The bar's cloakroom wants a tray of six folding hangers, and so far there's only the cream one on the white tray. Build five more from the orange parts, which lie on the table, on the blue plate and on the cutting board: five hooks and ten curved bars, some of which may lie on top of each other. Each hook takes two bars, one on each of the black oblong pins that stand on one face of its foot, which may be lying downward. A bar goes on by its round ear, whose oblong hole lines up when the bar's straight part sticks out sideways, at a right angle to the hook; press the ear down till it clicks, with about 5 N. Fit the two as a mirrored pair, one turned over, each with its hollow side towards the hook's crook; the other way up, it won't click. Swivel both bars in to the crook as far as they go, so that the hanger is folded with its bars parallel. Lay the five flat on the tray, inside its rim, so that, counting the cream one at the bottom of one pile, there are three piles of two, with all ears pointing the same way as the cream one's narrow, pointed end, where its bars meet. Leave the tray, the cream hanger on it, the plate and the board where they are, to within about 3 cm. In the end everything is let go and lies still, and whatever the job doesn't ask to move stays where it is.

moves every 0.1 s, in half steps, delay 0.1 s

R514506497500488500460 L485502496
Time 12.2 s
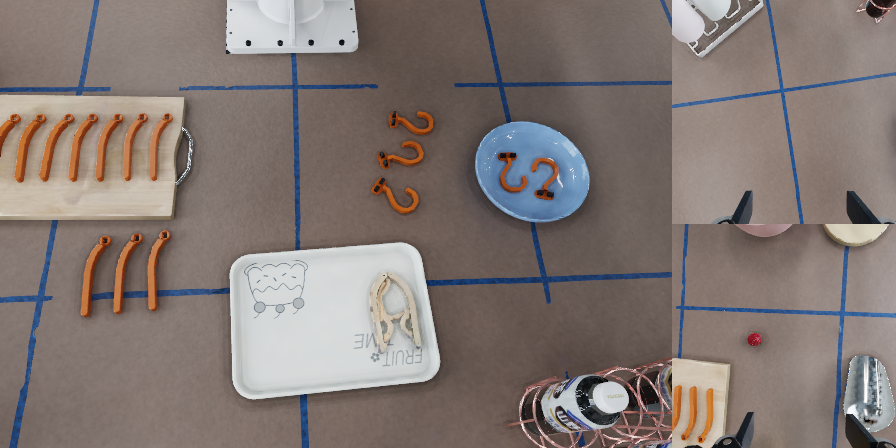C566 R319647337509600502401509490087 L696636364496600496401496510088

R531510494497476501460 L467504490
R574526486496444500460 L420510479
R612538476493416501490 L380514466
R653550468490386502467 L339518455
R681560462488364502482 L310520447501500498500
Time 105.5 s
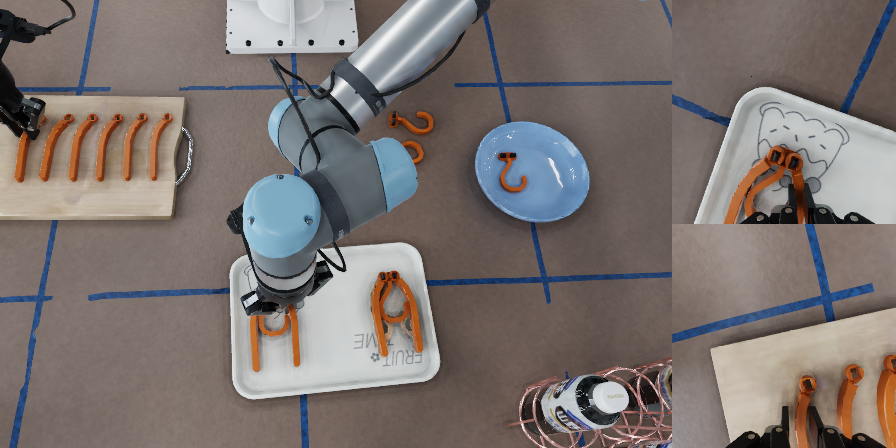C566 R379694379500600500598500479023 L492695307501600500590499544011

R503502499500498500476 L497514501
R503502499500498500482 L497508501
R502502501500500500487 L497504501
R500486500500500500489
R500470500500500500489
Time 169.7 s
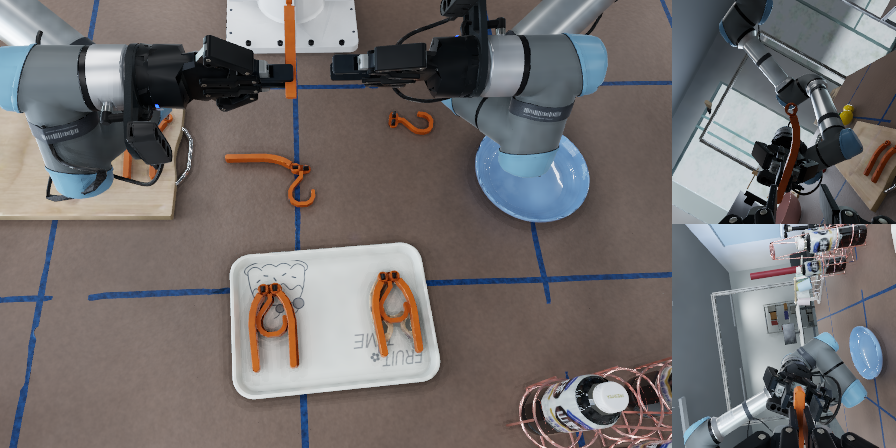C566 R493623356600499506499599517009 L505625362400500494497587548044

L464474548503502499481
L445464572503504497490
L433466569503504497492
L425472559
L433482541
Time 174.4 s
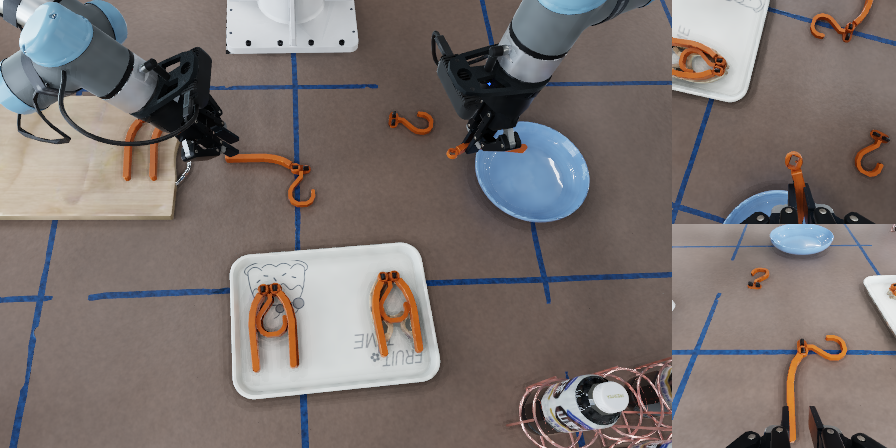C566 R468687371558581504505501400023 L561669363493600498466499594010

R498506506 L517506501502492490490
R500502504 L506502501500496496490
hold
hold
hold
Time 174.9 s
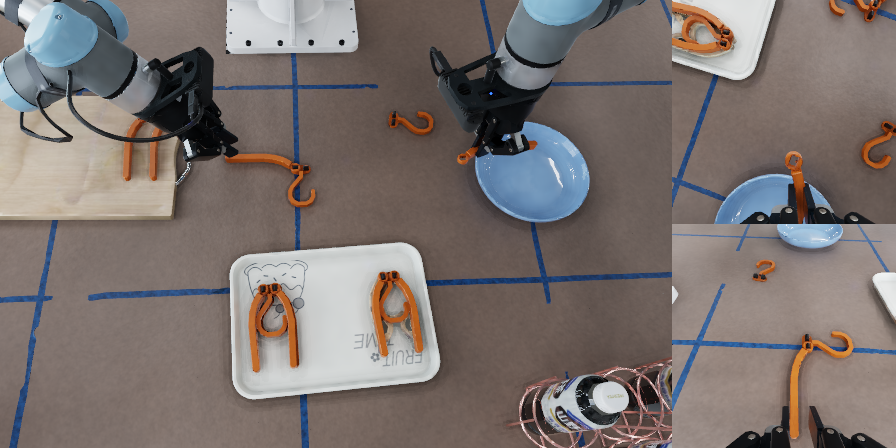C566 R467688372557582504508500400023 L565671364500600500460500592010

hold
hold
R506512501 L480504502
R510524502 L463510506
R510542502 L411522514
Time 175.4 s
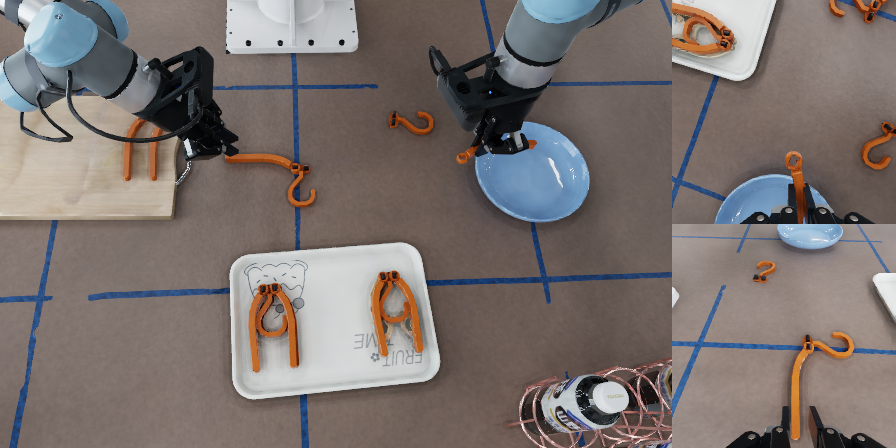C566 R467688372557582505507500400023 L564670364500600500460500592010

R510554502 L366536523
R506552501 L324546531
R504546500 L293554537
R503532499 L276558541
R503520499 L266560543
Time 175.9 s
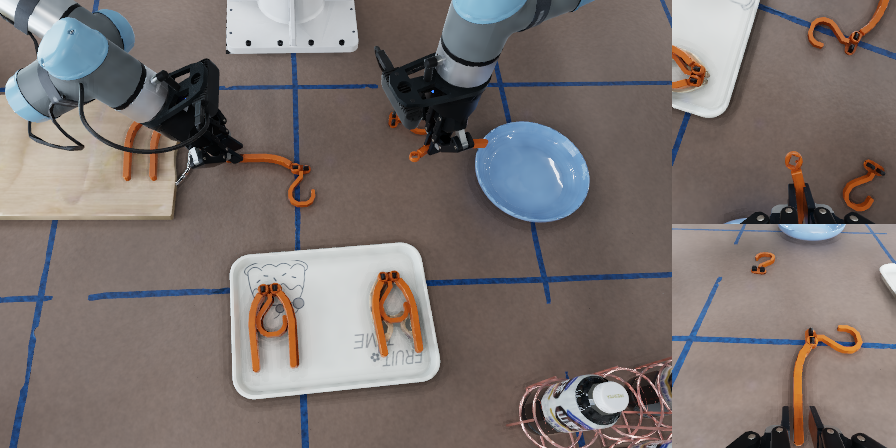C566 R469695373557582505507500400023 L543676367500600499460500592010

R500512500 L273570542
R500506500 L283578540
L334582531
L384584522
L431564514
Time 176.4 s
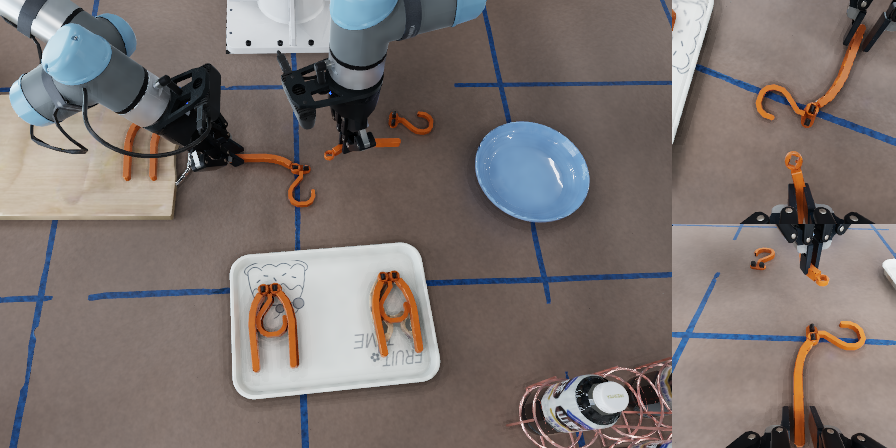C566 R469697373557582504507500400023 L509687373500600500460500592010

L465544507
L483526504
L493514501
L497506501
hold
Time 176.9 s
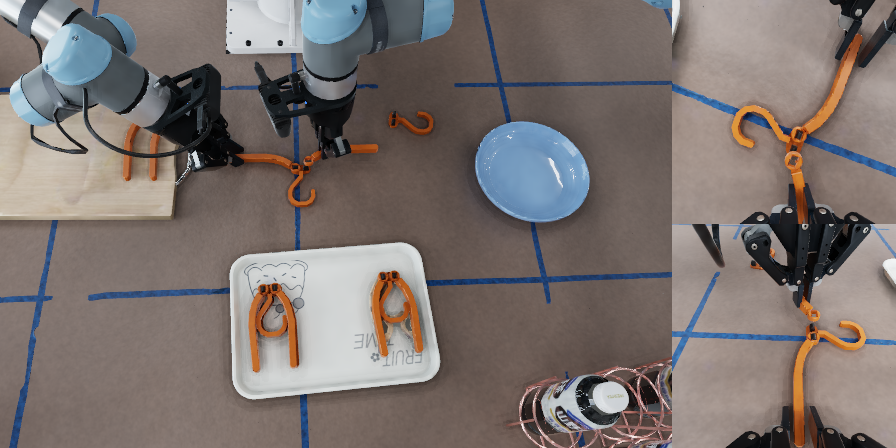C566 R469697373557582504507500400023 L505693374500600500460500592010

L503496499
L503494499
L503494499
L503494499
L503496499
L503498497
L503500497
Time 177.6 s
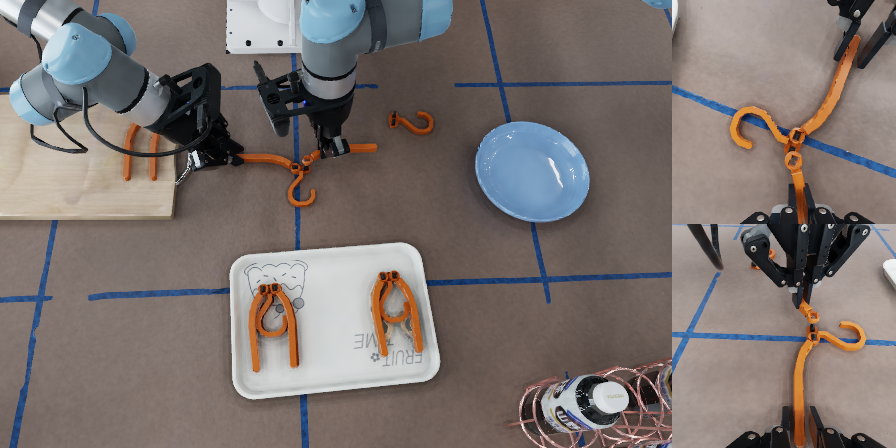C566 R469697373557582504507500400023 L505693374500600500460500592010

hold
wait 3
L496502498501502498490
L493504497
L493506497
L493508497
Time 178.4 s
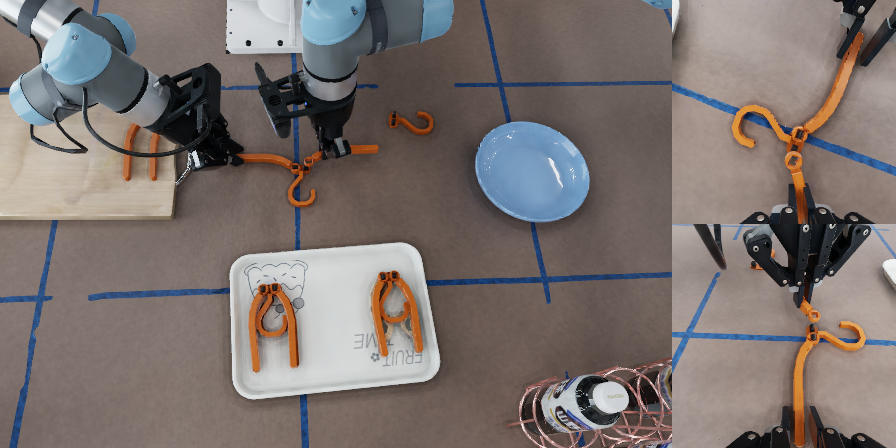C566 R469697373557582504507500400023 L505693374500600500461500592010

L494516498
L496520500
L496526500
L496528500
L495526502
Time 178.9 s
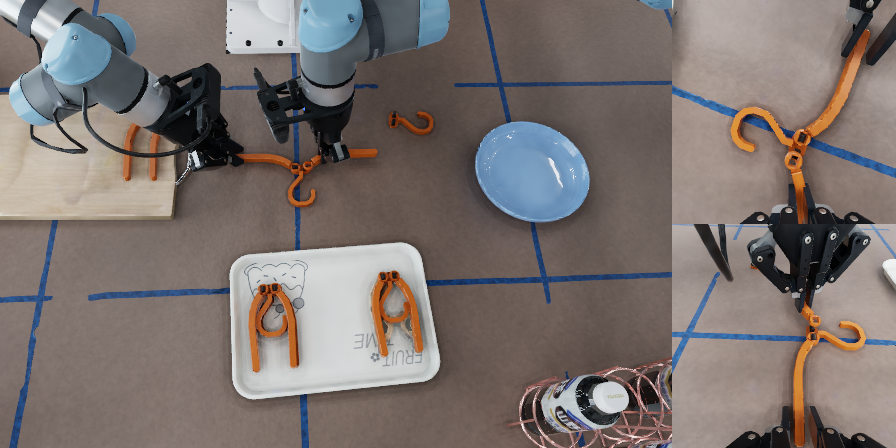C566 R469697373557582504507500400023 L505695373501600500461500592010

L496526505
L498520506
L501518507
L501518507
L501518507
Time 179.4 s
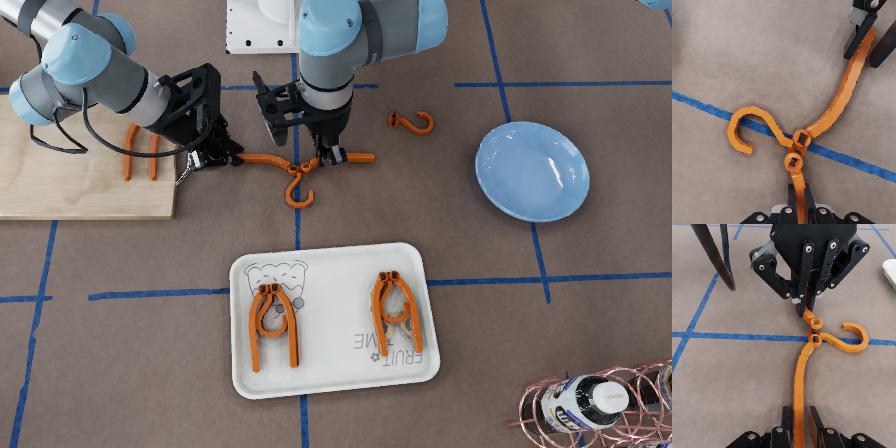C566 R469697373557582504507500400023 L504697373500600499461501592011

L501518507
L501514507
L501514507
L502514505
L501514507
L501514507
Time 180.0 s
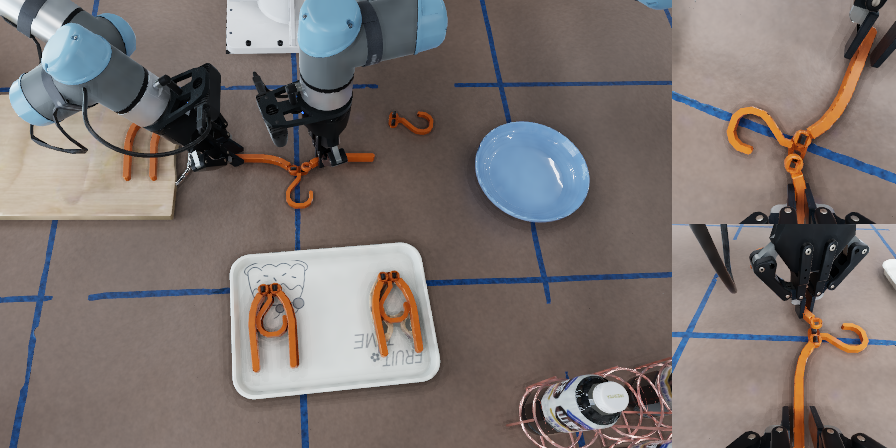C566 R469697373557582504507500400023 L504697373500600499461501592012

L500514504
L500514504
L502512505
L502512505
L500512504
L502512505
L502512505
L500512504
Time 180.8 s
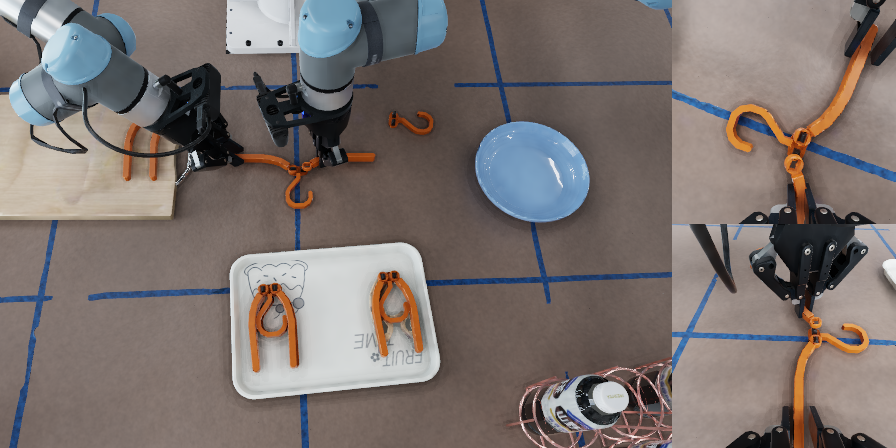C566 R469697373557582504507500400023 L504698373500600500461501592012

L498512504
L500512504
L500512504
L498512504
L498512504
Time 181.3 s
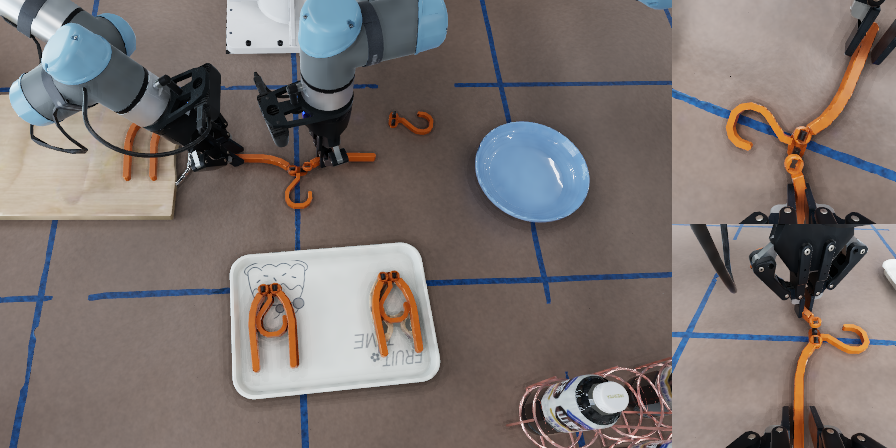C566 R469697373557582504507500400023 L504698373500600500461501592012

L500512504
L502512505
L498494506
L498474506
L530446506
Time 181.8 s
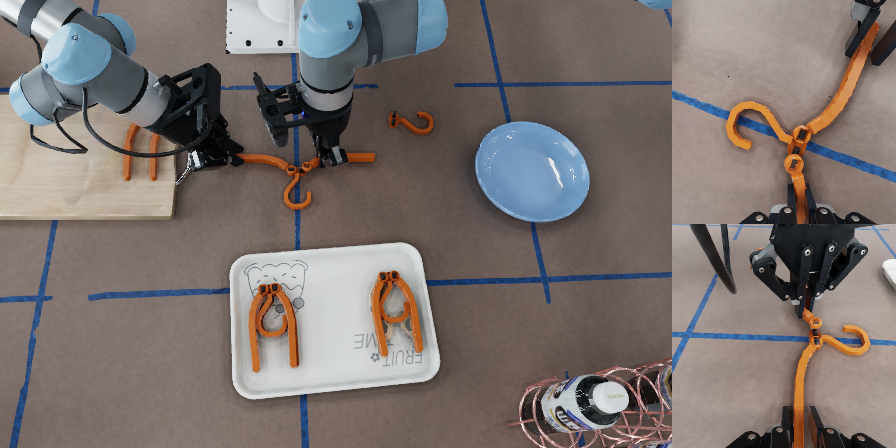C566 R469697373557582504507500400023 L504698373500600500461500592012

L559420506
L573446503
L577482503
L558514503
L538534503
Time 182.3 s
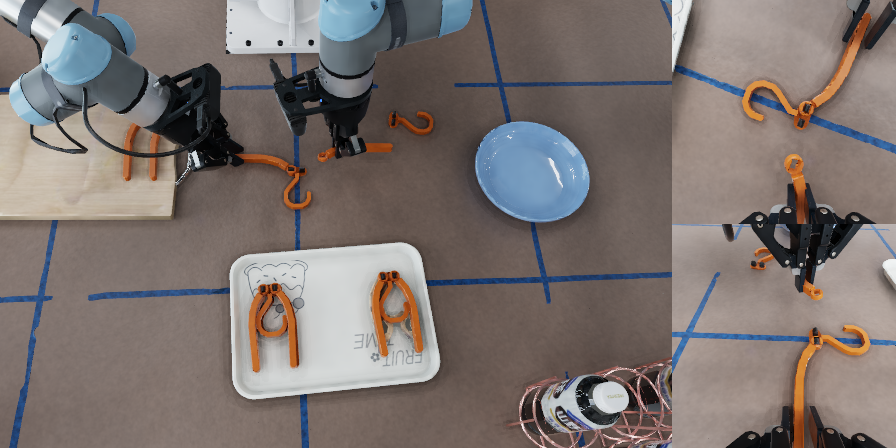C566 R469697373557582504507500400023 L512691374501600500461500592012

L519538502
L511538500
L504534502
L501530503
L498522504
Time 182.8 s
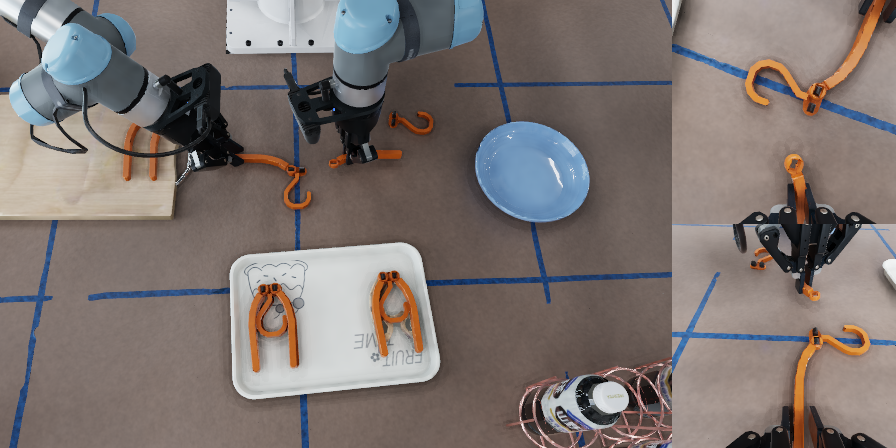C566 R469697373557582504507500400023 L516696373501600500461500592012

L498516504
L498510504
L498506504
L498504504
L498502504
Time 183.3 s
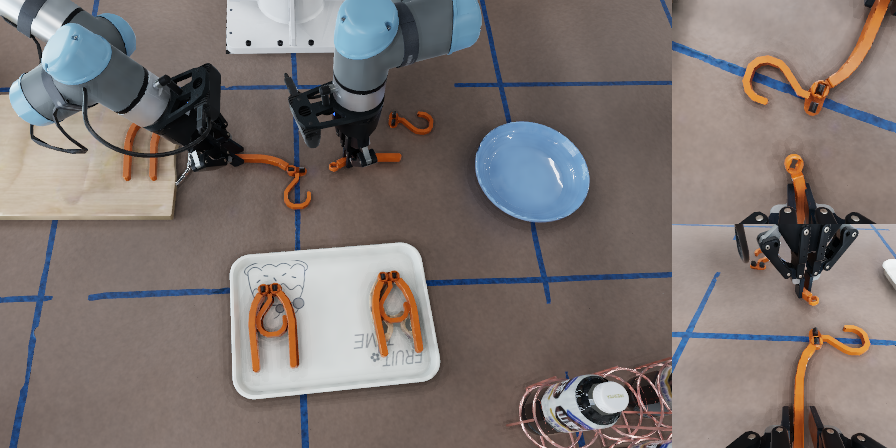C566 R469697373557582504507500400023 L516698373501600500461500592012

L498502504
L498502504
hold
hold
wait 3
L500498500500500500516
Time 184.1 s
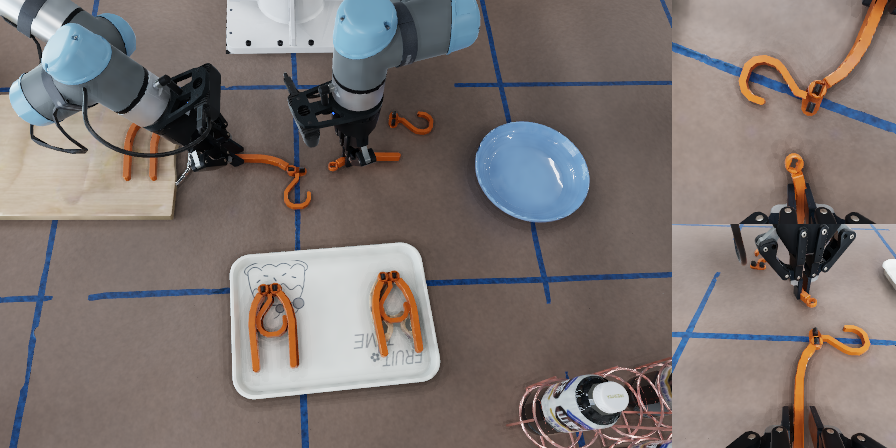C566 R469697373557582504507500400023 L516698374501600500461500592012

L500498500500500500516
L500498500500500500516
L500498500500500500516
L500482500499500502510
L500466500
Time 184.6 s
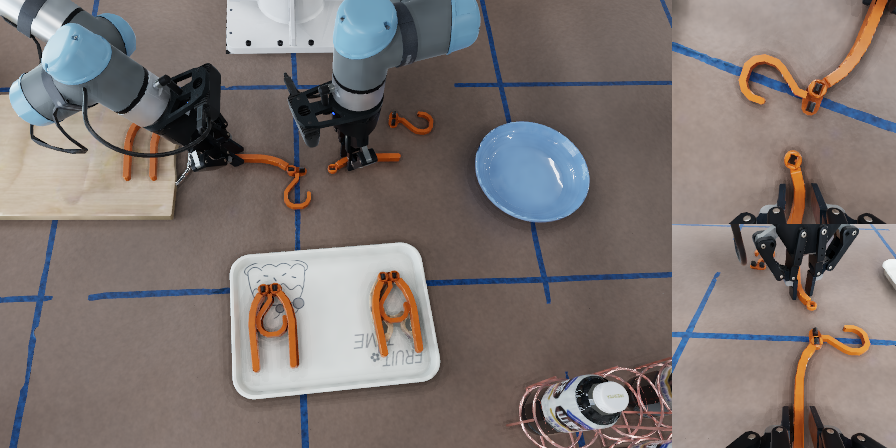C566 R469697373557582504507500400023 L516698374501600500461500592028

L517430507499500502517
L534398512500500500517
L574406530500500500517
L607426544500500500517
L609452545500498500506
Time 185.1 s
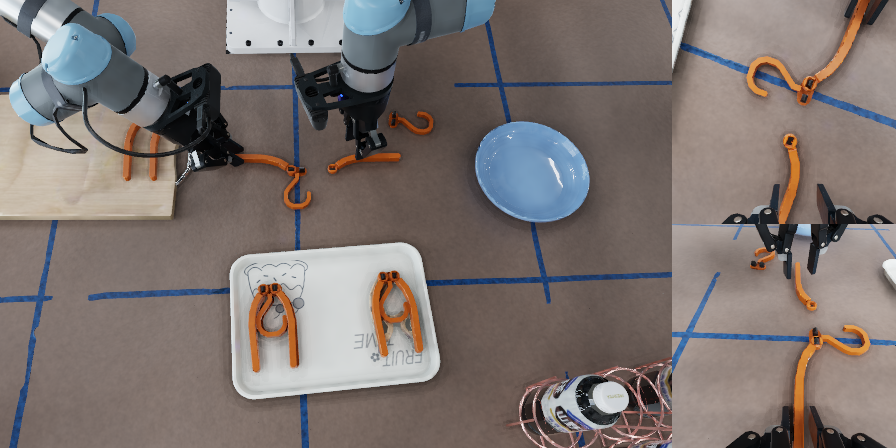C566 R469697373557582504507500400023 L519688376500600500461500592042

L600474541
L571486528
L545492517
L523494508
L510496502
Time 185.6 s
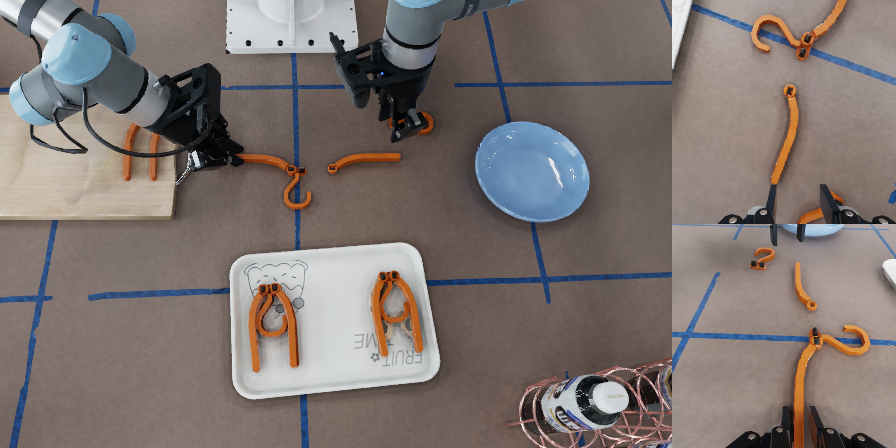C566 R469697373557582504507500400023 L533684382501600500461500592045

L504498500
hold
hold
hold
L490504493500500500480
L479510489500502500480
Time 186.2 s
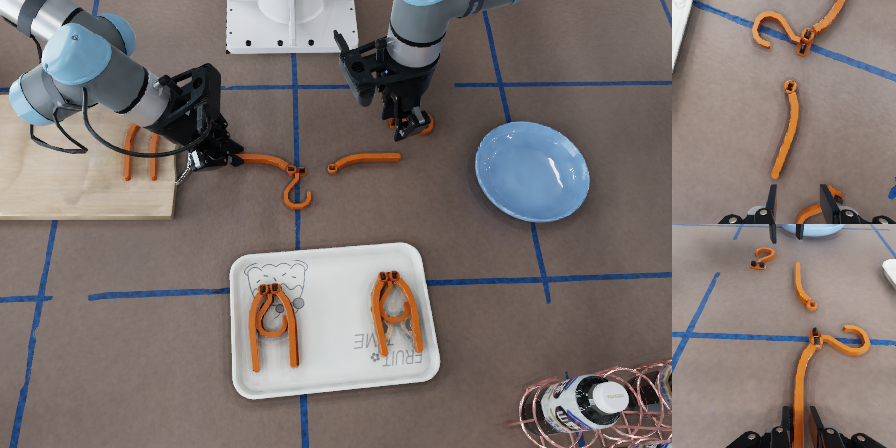C566 R469697373557582504507500400023 L534684382500600500460500592045

L449524476500502500480
L425538468
L404548459500504500492
L392556454
L407556462
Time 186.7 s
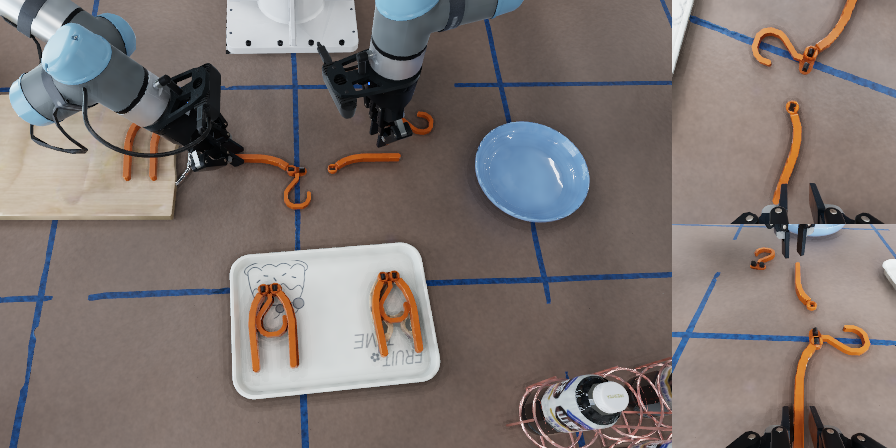C566 R469697373557582504507500400023 L526688378500600500461500592025

L427554473
L452540484
L473528493
L486516498
L490510502
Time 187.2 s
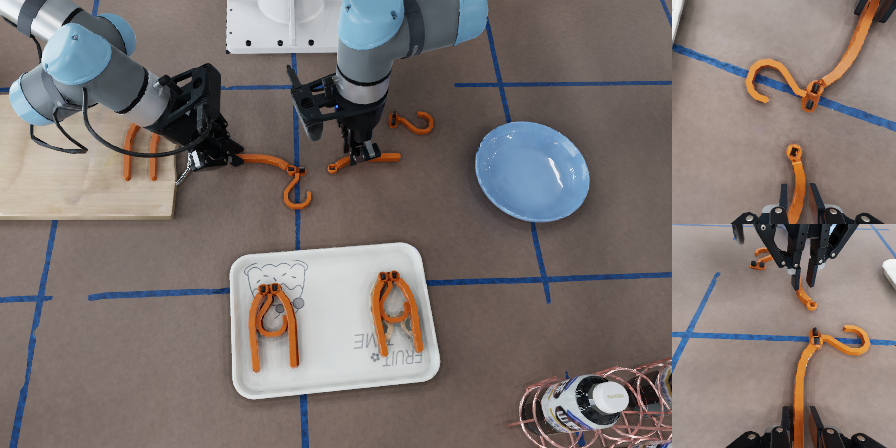C566 R469697373557582504507500400023 L516694374500600500462500592025

L495506502
L497502503
hold
hold
L502496501
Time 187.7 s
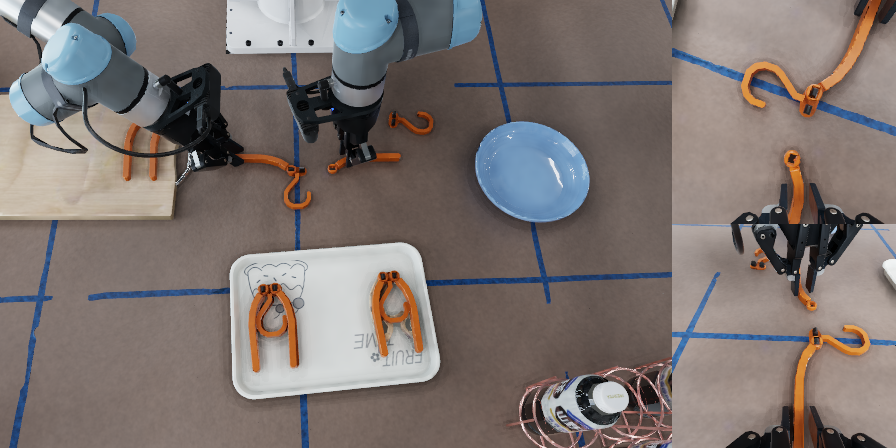C566 R469697373557582504507500400023 L515695374500600500462500593025

L504496502
L502496501
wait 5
L501508498
L501514498
L501522498
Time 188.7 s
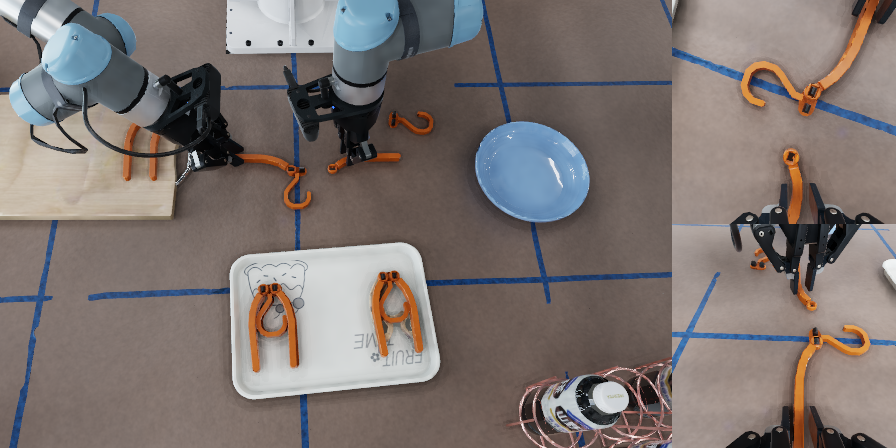C566 R469697373557582504507500400023 L515695374500600500462500593025

L500526500
L500520500
L499516502
L499510502500500500489
L499506502500500500489
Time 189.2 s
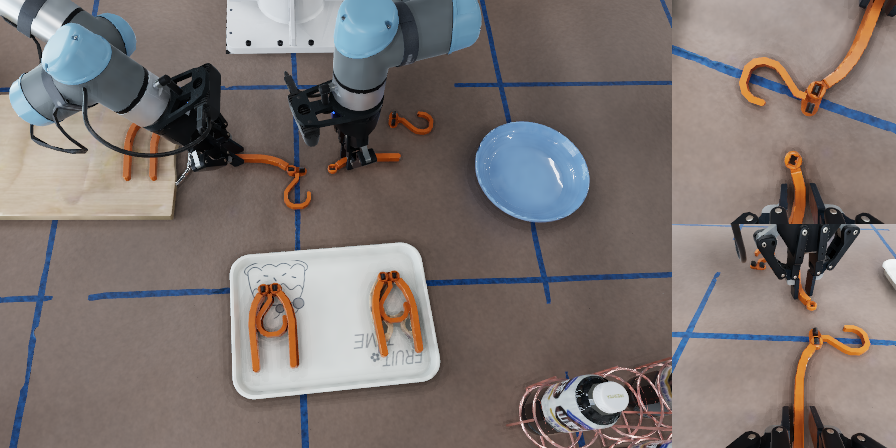C566 R469697373557582504507500400023 L516698374500600500462500593025

L499504502500500500476
L499502502500500500476
L499502502500500500485
L499502502500500500487
L499486502500500500490
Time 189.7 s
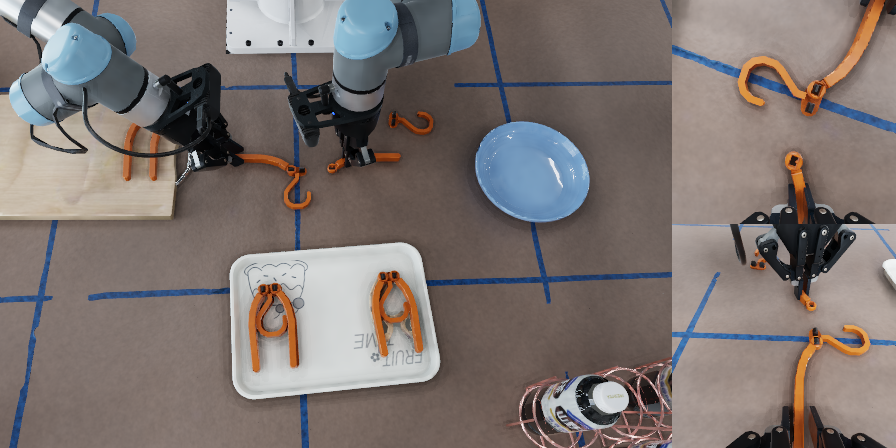C566 R469697373557582504507500400023 L515698374500600500462500593010

L499470502500500500490
L485432500500500500490
L472396499
L438424493
L406460490500498500490
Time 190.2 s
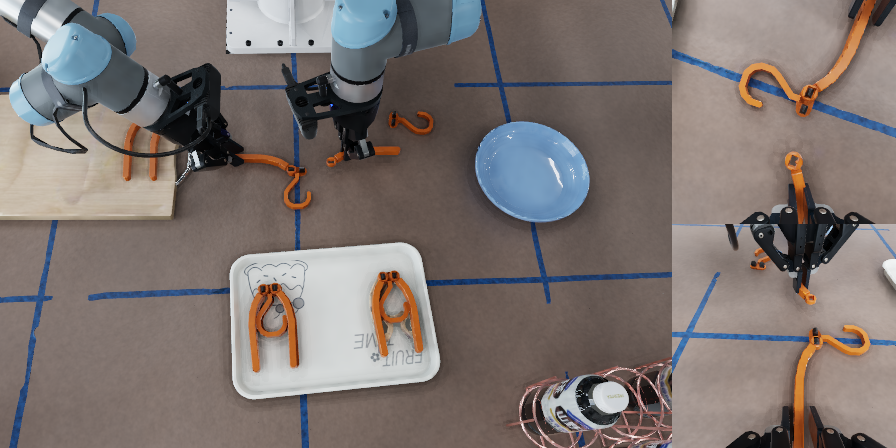C566 R469697373557582504507500400023 L514693375501600500462500593010

L415502490
L433532493
L458532497
L477524499
L487512499
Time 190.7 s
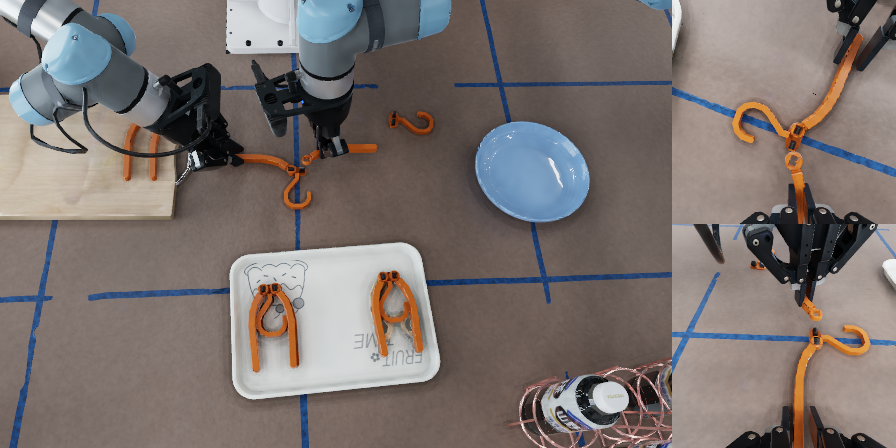C566 R469697373557582504507500400023 L504692373501600500461500592010

L494504499
L496500498
L496498498
L496498498
L496498498
hold
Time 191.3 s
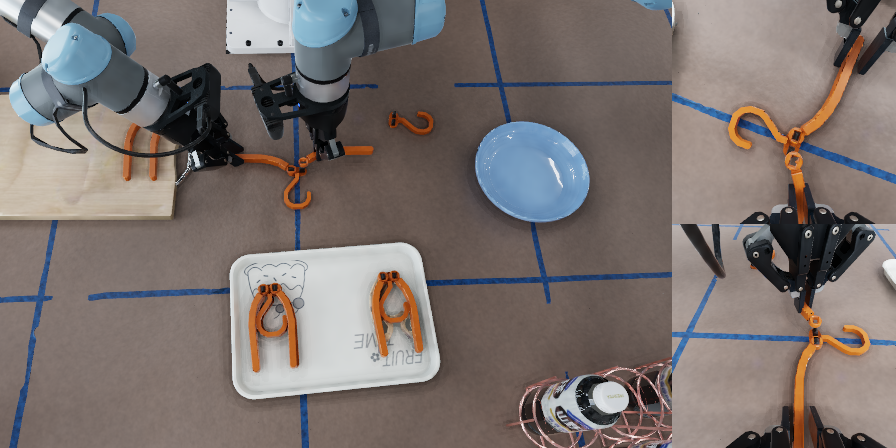C566 R469697373557582504507500400023 L503693373501600500461500592010

hold
hold
L500502496
L499504493500502500490
L499506493
L499510493
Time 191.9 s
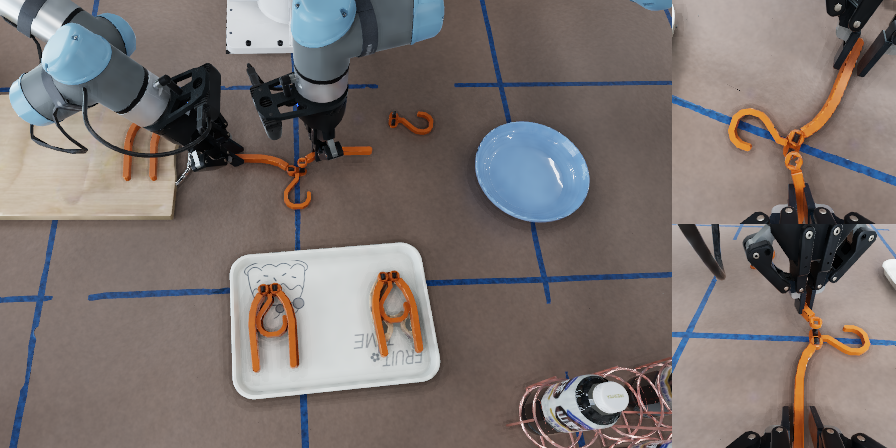C566 R469697373557582504507500400023 L502693373501600500462500592010

L501512494
L502512496
L502516496
L501520498
L501522498
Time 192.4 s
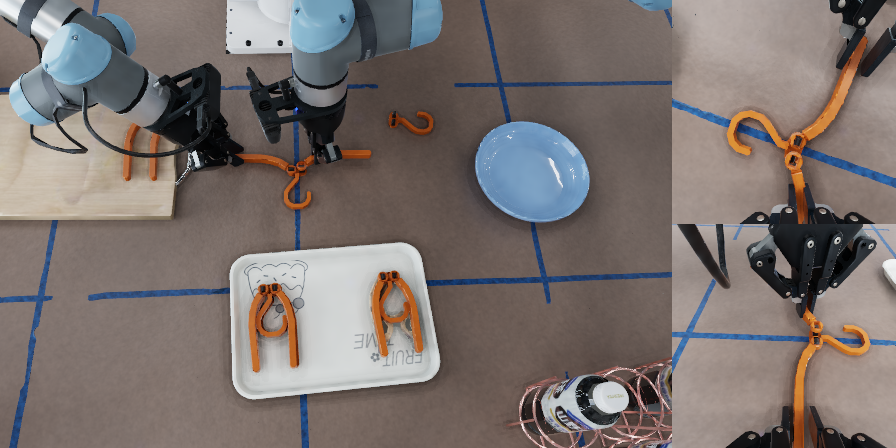C566 R469697373557582504507500400023 L502695373500600500462500593010

L501520498
L500520500
L501518503
L501514503
L501510503
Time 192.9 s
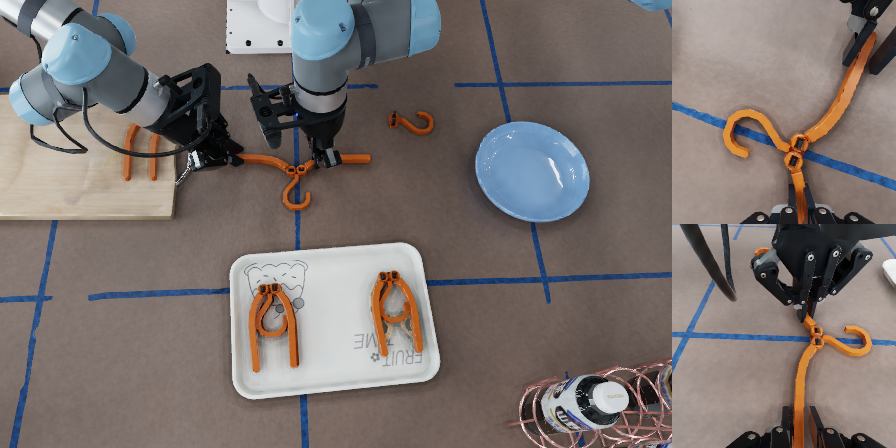C566 R469697373557582504507500400023 L502698372500600500462500593010

L501506503
L502506501
L503504503
L503504503
L503504503
L503504503
L503504503
L503504503
L503504503
L503504503
L503504503
L505502498500514500490
L505500493500528500490
L506498481500570500490
L509494469500604500490
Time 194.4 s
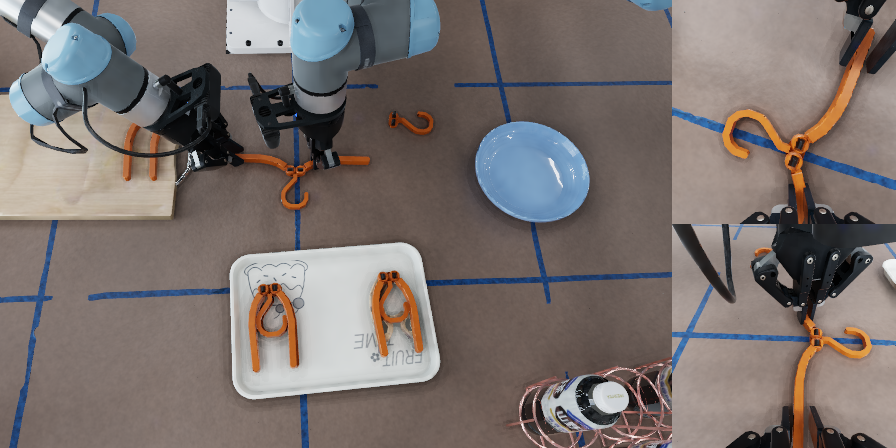C566 R469697373557582504507500400023 L502698372500600500467500594010

L507496457500638500490
L502496451500662500490
L492496447500676500490
L485498448500684500490
L476498450500692500490
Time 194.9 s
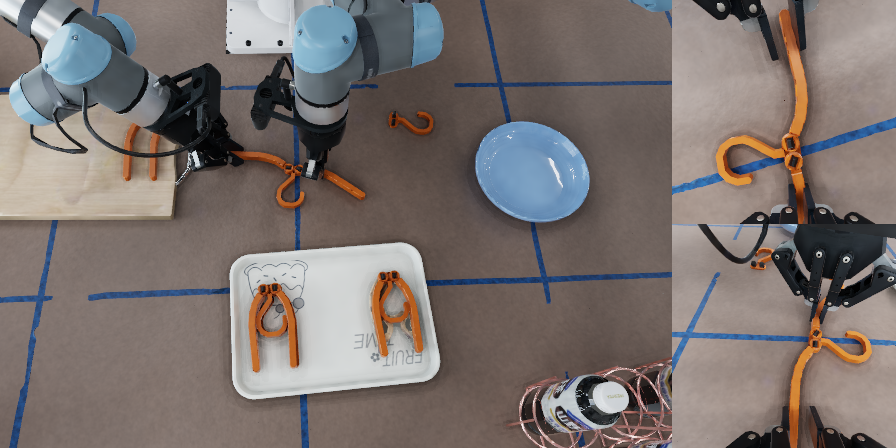C566 R469697373557582504507500400023 L502698366500600500542500591010

L467498451500698500490
L457498453500704500490
L448498454500710500490
L439498459500716500490
L433498463500722500490
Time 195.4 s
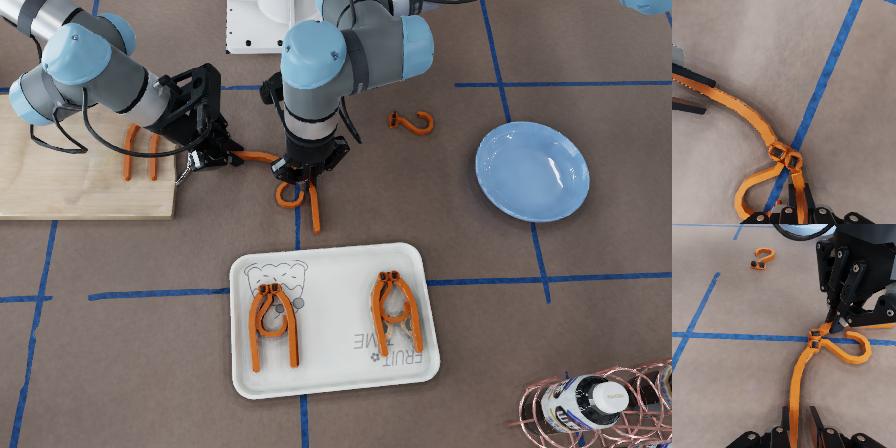C566 R469697373557582504507500400023 L498698361500600500594500535010

L426498475500728500490
L420498483500734500490
L420498498500734500490
L422498510500736500490
L429500518500710500490
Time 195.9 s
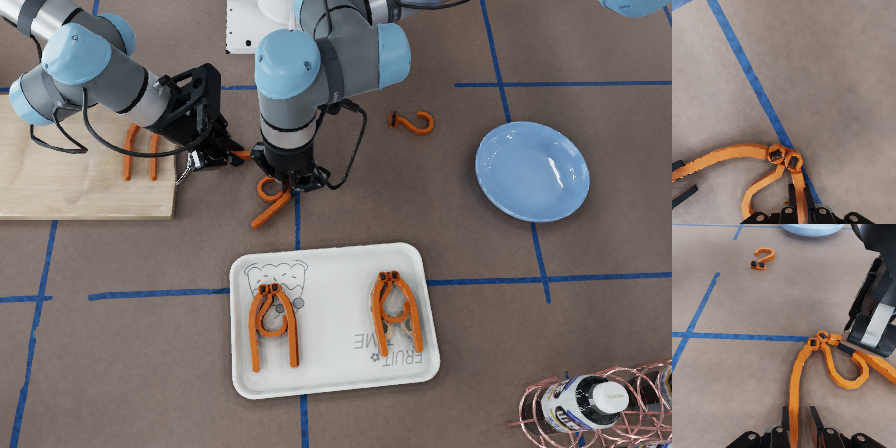C566 R469697373557582504507500400023 L490698357500600500587500451010

L438500523500684500490
L452500521500642500490
L467500516500600500490
L480502511500562500490
L491502507500532500490
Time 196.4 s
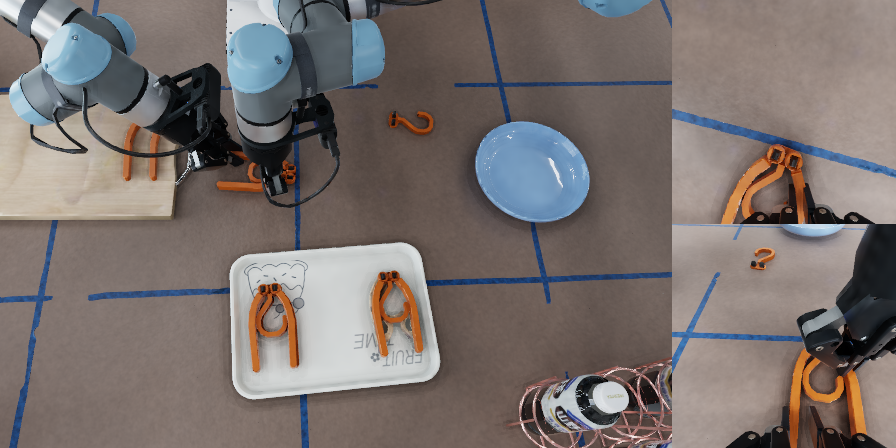C566 R469697373557582504507500400023 L482698359500600500527500404010

L495502507500516500490
L498500504500506500490
L498502504
L500502504
hold
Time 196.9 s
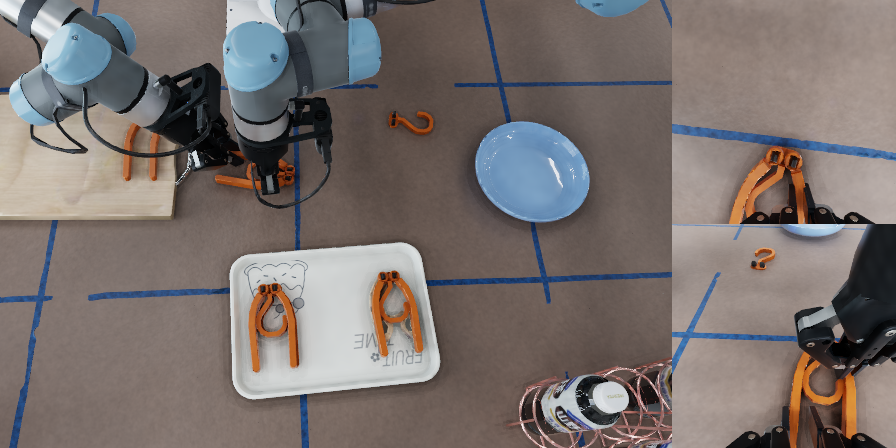C566 R469697373557582505507500400023 L482698360500600500517500401010

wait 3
R501500498500502500505
R501498498500502500505
R501498498500502500505
R501498498498502499505
R487484499
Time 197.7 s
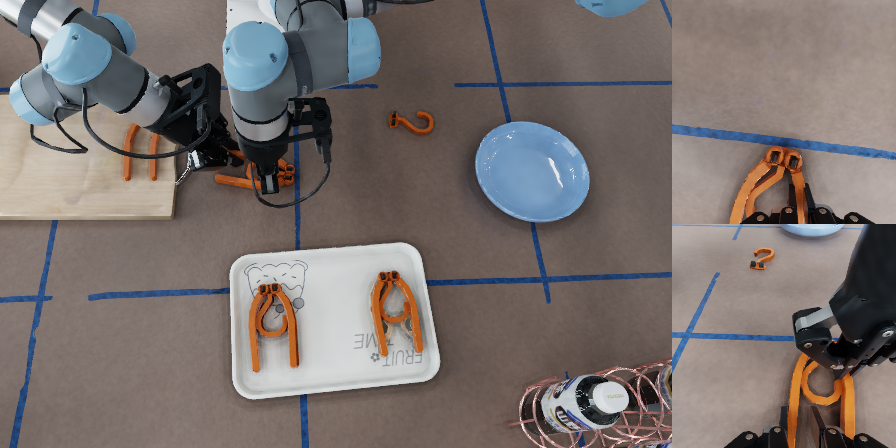C566 R469697373557582504507500400027 L481698360500600500516500401011

R475470498
R441432496500498500500 L500482500
R408398491 L503464499
R376400501482464516495 L516426478501480498490
R353410513464432533495 L527390457500460500490
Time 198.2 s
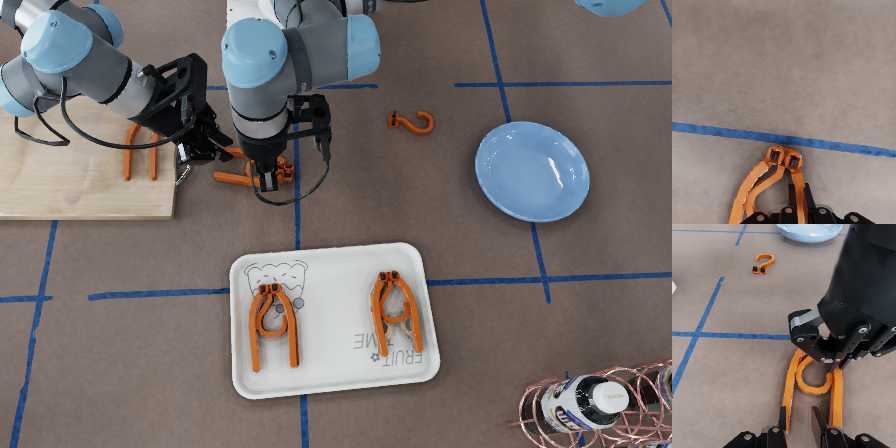C566 R463690372557582504507500400028 L481696361500600500517500401011

R347440528449398548495 L558404411500416500490
R343466535438372558490 L580430373500380500490
R345486542442352564500 L601460345500350500490
R345498542449340567500 L612482326500330500490
R355518544457340569500 L620496316498320499490
